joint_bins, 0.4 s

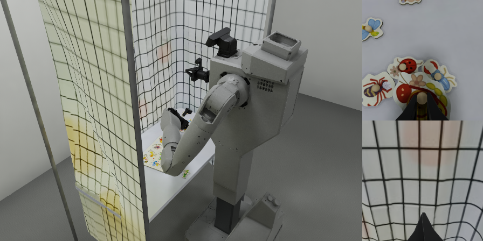R joints 14 -6 -4 139 -8 -36 -2, 508 -241 409, 100 2 -2, 2 -100 0, 0. L joints 21 22 -52 -97 -16 26 68, 413 -114 77, -17 -63 -76, -96 28 -1, 11. Camera -586 1283 1305, 49 -66 -56, -80 -60 0

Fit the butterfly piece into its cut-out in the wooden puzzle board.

128 128 128 128 128 128 128 0 110 149 162 127 143 133 109 0
